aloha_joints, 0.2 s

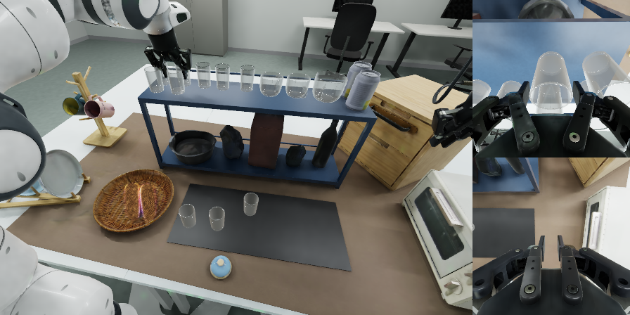R joints 6 -31 -4 -120 -2 103 1, 438 -373 404, 26 2 -97, 5 -100 0, 22. L joints -2 1 -5 -89 4 108 -8, 638 365 409, 34 2 -94, -6 100 0, 64. Camera -36 26 700, 72 13 -68, 19 -98 2
[-0.034, 0.014, -0.085, -1.546, 0.065, 1.891, -0.138, 0.73, 0.100, -0.535, -0.065, -2.097, -0.032, 1.802, 0.023, 0.25]

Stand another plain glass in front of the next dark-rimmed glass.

[-0.034, -0.027, -0.086, -1.576, 0.056, 1.877, -0.137, 0.73, 0.100, -0.535, -0.065, -2.097, -0.032, 1.802, 0.023, 0.25]
